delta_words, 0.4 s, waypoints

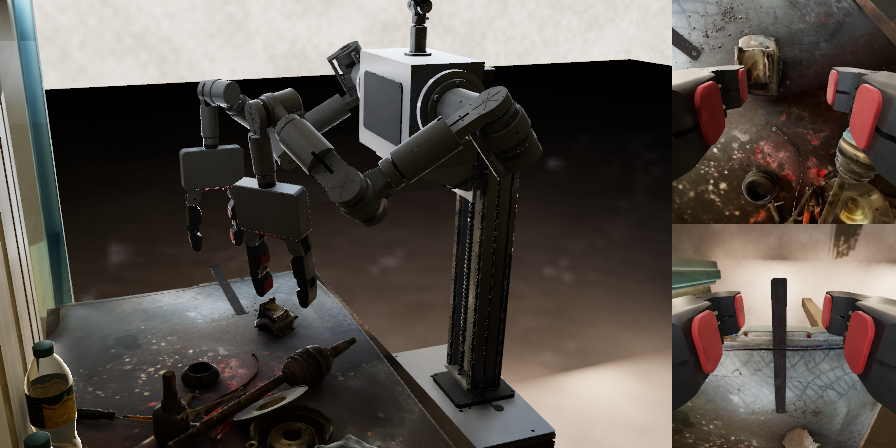R -355 769 1951, 1 100 -3, 93 0 36, 106. L -120 730 1519, 11 98 14, 83 -1 -56, 106. Base. Camera 856, 0 34 94, 100 0 0

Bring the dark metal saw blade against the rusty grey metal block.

done
